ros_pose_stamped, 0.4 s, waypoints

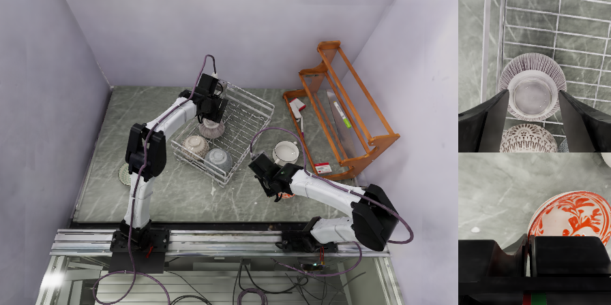R 192 -173 65, 46 -3 -89, 42 -87 25, 4. L 490 61 127, 57 -28 -78, -44 -90 0, 62. Camera -189 29 957, 52 -4 -86, 0 -100 4
right_pose: {position: {x: 0.1917, y: -0.1734, z: 0.0648}, orientation: {x: 0.941, y: 0.243, z: 0.223, w: 0.074}}
right_gripper: {position: 0.0036}
left_pose: {position: {x: 0.4901, y: 0.0610, z: 0.1266}, orientation: {x: 0.918, y: -0.213, z: 0.326, w: 0.076}}
left_gripper: {position: 0.0617}

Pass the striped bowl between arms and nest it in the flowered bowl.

right_pose: {position: {x: 0.1903, y: -0.1724, z: 0.0608}, orientation: {x: 0.941, y: 0.244, z: 0.220, w: 0.076}}
right_gripper: {position: 0.0000}
left_pose: {position: {x: 0.4881, y: 0.0631, z: 0.1071}, orientation: {x: 0.920, y: -0.217, z: 0.316, w: 0.077}}
left_gripper: {position: 0.0608}
